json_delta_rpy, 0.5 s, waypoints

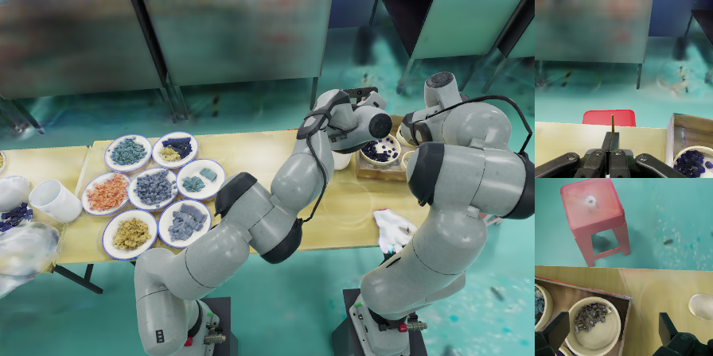R 505 -626 243, 1 -45 -89, -100 -3 1, 88. L 646 -269 300, 78 2 -62, 4 -100 1, 2. Camera -200 35 1171, 55 -1 -84, -6 -100 -3

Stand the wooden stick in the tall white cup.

{"right": {"position": {"x": 0.1, "y": -0.2, "z": -0.1}}, "left": {"position": {"x": 13.4, "y": -6.0, "z": -100.3}, "rotation": {"roll": 1.1, "pitch": -6.3, "yaw": -0.2}, "grip": 0.00}}
